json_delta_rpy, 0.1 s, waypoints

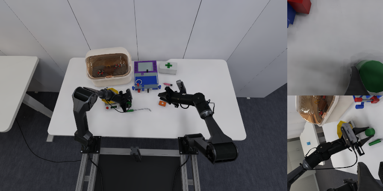R 229 -129 279, 37 77 -51, -26 -44 -86, 22. L 293 91 21, 13 -45 -88, -96 -27 0, 38. Camera -175 -42 1079, 45 2 -89, 1 -100 -2

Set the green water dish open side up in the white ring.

{"right": {"position": {"x": -3.1, "y": 5.9, "z": 2.4}, "rotation": {"roll": 2.4, "pitch": 5.5, "yaw": -1.9}, "grip": 0.21}, "left": {"position": {"x": -0.4, "y": 0.1, "z": 11.6}, "rotation": {"roll": 0.0, "pitch": 0.2, "yaw": 0.3}, "grip": 0.00}}
